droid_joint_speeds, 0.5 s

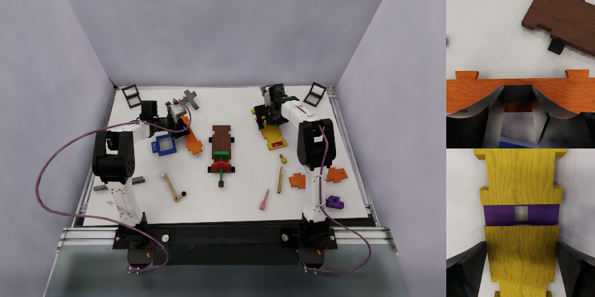R joints 11 130 101 -34 -3 -6, 504 -209 21, 45 13 -88, 29 -96 0, 84. L joints -3 114 69 -1 52 39, 453 166 69, 39 -81 -44, -90 -44 0, 34. Camera -184 -1 961, 51 1 -86, 0 -100 -1

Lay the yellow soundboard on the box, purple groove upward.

[0.01, -0.06, 0.16, -0.23, 0.02, 0.00, 0.54, 0.00, 0.00, 0.00, 0.00, 0.00, 0.00, 1.00]
